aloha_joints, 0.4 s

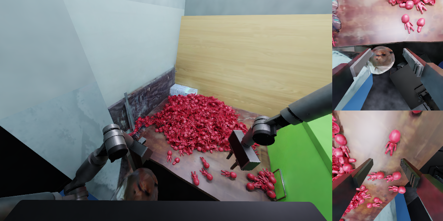R joints 28 87 -70 -104 -53 -23 -30, 440 -345 121, 2 2 -100, -100 4 -2, 49. L joints -112 -100 146 -117 -4 118 -28, 481 117 150, 31 -20 -93, -54 -84 0, 57. Torso joints 577. Base. Camera 141 0 720, 78 0 -63, 1 -100 0
[-1.951, -1.744, 2.554, -2.044, -0.072, 2.051, -0.494, 0.62, 0.485, 1.523, -1.220, -1.814, -0.917, -0.400, -0.530, 0.53, 0.577, 0.000, 0.000, 0.000]

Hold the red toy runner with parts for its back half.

[-1.951, -1.744, 2.554, -2.044, -0.072, 2.051, -0.494, 0.62, 0.353, 1.688, -1.150, -1.531, -0.874, -0.546, -0.765, 0.54, 0.577, 0.000, 0.000, 0.000]
